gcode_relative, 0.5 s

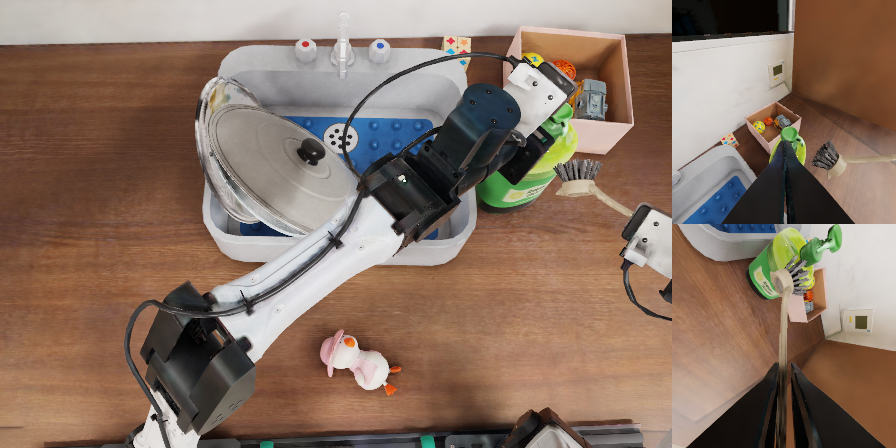R 238 -391 283, 66 -9 -74, 67 -38 64, 14. L 392 -241 320, 61 -75 -28, -78 -63 -1, 0. Camera 31 16 894, 36 -2 -93, -3 -100 1

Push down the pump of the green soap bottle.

T1 G91 G1 X-0.5 Y-0.1 Z0.0 A0.0 B0.0 C0.0 S0.0
T2 G91 G1 X-0.2 Y-0.1 Z0.2
